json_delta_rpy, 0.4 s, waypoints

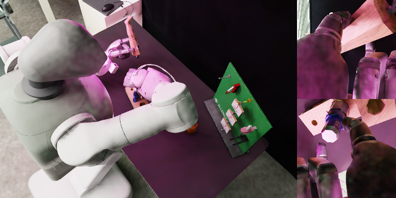R 358 11 148, 33 5 -94, 8 -100 -3, 43, tips -52 -70 201, -48 -123 200, -26 -78 97, -6 -81 91, 13 -87 80. L 472 163 242, 48 -83 29, 88 45 -18, 37, tips -52 75 194, -53 124 195, -28 80 95, -8 83 91, 11 89 81. Camera -20 -527 1156, 33 39 -86, 77 -64 0

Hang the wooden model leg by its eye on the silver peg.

{"right": {"position": {"x": -7.8, "y": -1.5, "z": 23.1}, "rotation": {"roll": -0.1, "pitch": 0.1, "yaw": -0.1}, "grip": 0.49, "thumb": {"thumb_x": 0.0, "thumb_y": -0.1, "thumb_z": 0.0}}, "left": {"position": {"x": 0.0, "y": -0.2, "z": -0.2}, "grip": 0.00, "thumb": {"thumb_x": 0.0, "thumb_y": -0.2, "thumb_z": 0.1}, "index": {"index_x": 0.1, "index_y": -0.2, "index_z": 0.0}, "middle": {"middle_x": 0.0, "middle_y": 0.0, "middle_z": -0.1}, "ring": {"ring_x": 0.0, "ring_y": 0.0, "ring_z": -0.1}}}
